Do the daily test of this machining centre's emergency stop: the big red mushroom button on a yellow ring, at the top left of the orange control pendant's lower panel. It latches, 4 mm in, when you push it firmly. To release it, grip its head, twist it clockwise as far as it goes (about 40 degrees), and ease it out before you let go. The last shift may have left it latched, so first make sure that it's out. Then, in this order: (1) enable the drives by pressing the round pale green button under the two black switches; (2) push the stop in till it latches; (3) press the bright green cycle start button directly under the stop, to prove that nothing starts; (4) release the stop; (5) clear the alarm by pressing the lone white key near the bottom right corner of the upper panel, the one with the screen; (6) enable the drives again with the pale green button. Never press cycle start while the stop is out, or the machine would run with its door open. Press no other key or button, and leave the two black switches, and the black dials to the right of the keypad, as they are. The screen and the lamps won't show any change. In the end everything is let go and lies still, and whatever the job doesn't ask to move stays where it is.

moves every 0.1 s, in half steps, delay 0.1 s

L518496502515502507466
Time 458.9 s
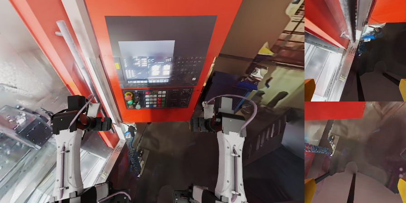C549 R565646334499586550600501499094 L432647338500588547600499502094

L538492504530506514466
L553484499539508518484
L551476492543504519500
L544480495541500521500
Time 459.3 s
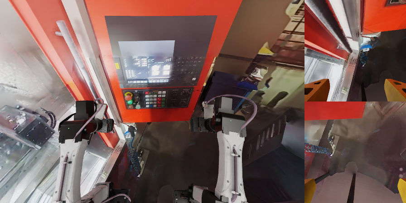C549 R565646334499586550600501499094 L440646340498579562600507495061

L541486498541498521500
L536488501540496523500
L533486501540494523500
L530484502542494523500
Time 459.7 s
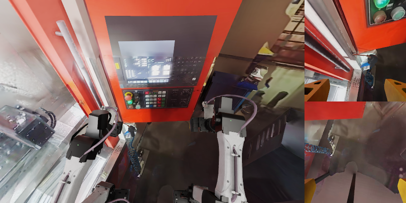C549 R565646334499586550600501499094 L451643341496561579598519491061

L528484504542494523500
L527484506542494525500
L527484508543494527500
L527486510543496529500
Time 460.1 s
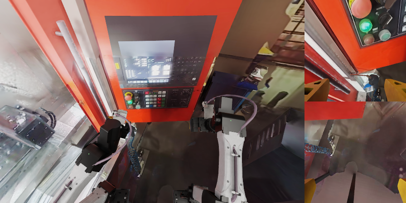C549 R565646334499586550600501499094 L460640344495537593596529494061

L527490510540496533500
L525492517538496534500
L526496524537498538500
L511506535520498543500
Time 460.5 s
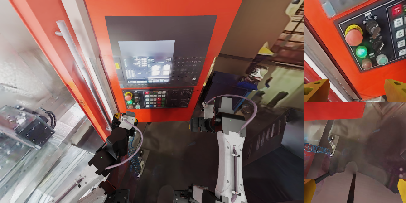C549 R565646334499586550600501499094 L468634348493503600593537505061

L504518542500498547500
L502512541496500540500
L501500537498502528500
L502484529504504521500
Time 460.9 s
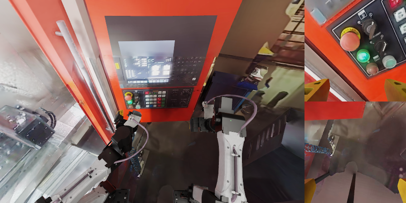C549 R565646334499586550600501499094 L468640354490504599584555506061

L504478521505506513500
L505474517505506513500
L503470517505504515500
L502470521505504517500
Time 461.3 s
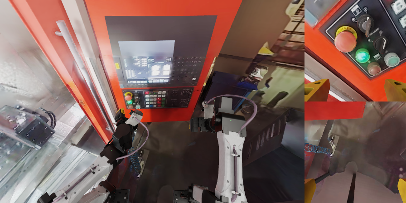C549 R565646334499586550600501499094 L468642357491506599577563504061

L502466521507504518500
L502464521507504518500
L503466515507504514500
L504466509509504508500
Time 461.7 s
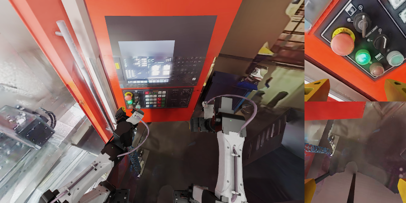C549 R565646334499586550600501499094 L468642360491506599572570503061

L503466505508504502500
L501468504506502499500
L501468504506502499500
L501468504507502497500
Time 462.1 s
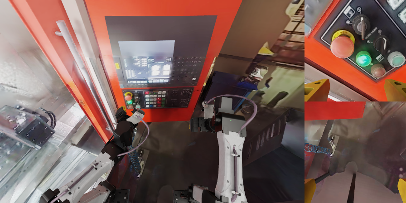C549 R565646334499586550600501499094 L468642360491505600570571503061

L501470504507502497500
L501470504507502497500
L501470504507502497500
L501470504507502497500
L501472504507502497500
L502476502506502499500
L502484502
L500488502
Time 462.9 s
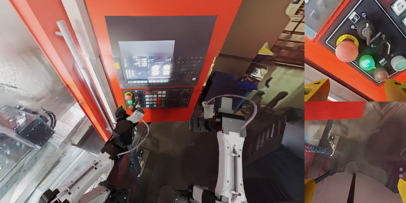C549 R565646334499586550600501499094 L468639360492503600570571504061

L500488502
L500488502
L502488500
L500488500
L500490500
L500492500
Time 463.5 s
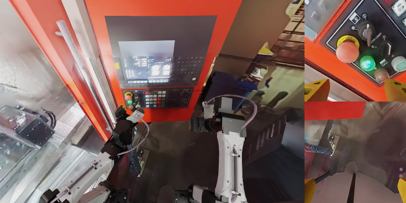C549 R565646334499586550600501499094 L468639361492503600570571504061

L500492500
L500492500
L500492500
L500492500
L500492500
L500494500
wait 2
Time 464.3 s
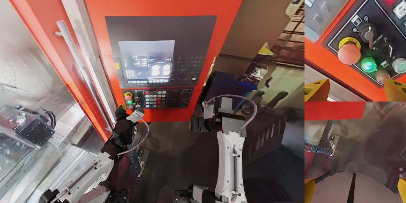C549 R565646334499586550600501499094 L468638361492502600570571504061

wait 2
L491488523499500514500
L483478541498502528500
L486480540498502528500
L499496536495504532500
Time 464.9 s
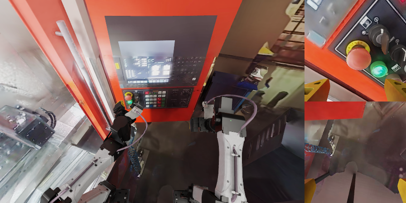C549 R565646334499586550600501499094 L465634365490500600566575506061

L507508536493506531500
L507512536493504531500
L506510528495504523500
L506504522499504516500
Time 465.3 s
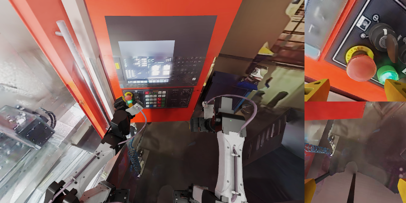C549 R565646334499586550600501499094 L465635371492502600554584503061

L504500519500502508500
L502502519
L502504519
L501506515
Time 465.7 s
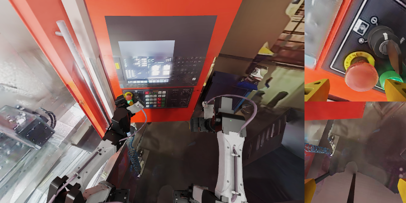C549 R565646334499586550600501499094 L465635374493501600550586503061

L503504513
L503504515
L502504511
L501506506
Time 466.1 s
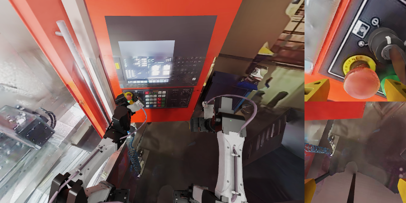C549 R565646334499586550600501499094 L465635376493501600550586503061

L502506502
L502506502
L502506502
L502506502
L502504502
hold
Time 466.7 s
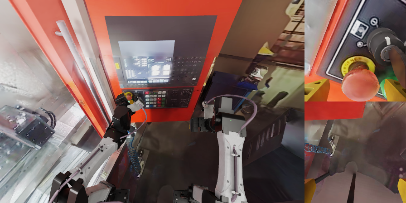C549 R565646334499586550600501499094 L465635377493501600550587503061

hold
hold
hold
L500500500500500500465
L500500500500500500465
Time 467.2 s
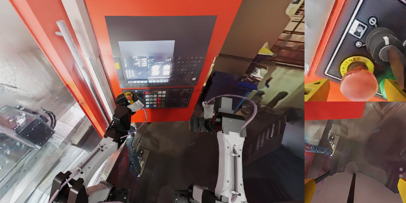C549 R565646334499586550600501499094 L465636377493501600550587502043

L500500500500500500484
L496496497500498498488
L496496497500498498488
L496496497500498498488
L498496498500498539490
L498496498498498579490
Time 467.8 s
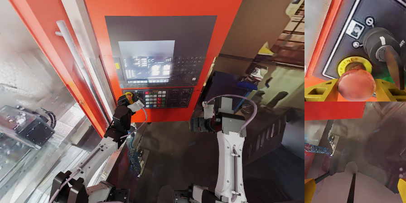C549 R565646334499586550600501499094 L466636377494502600548587501039

L496496497496498609490
L496496497495498622490
L498496498497500604490
L498498498497500583490
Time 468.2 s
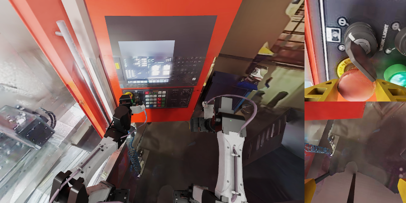C549 R565646334499586550600501499094 L465636377494501600504600499039

L498498491497500554490
L499498485499500533490
L497496483500500518490
L499498477498498518490
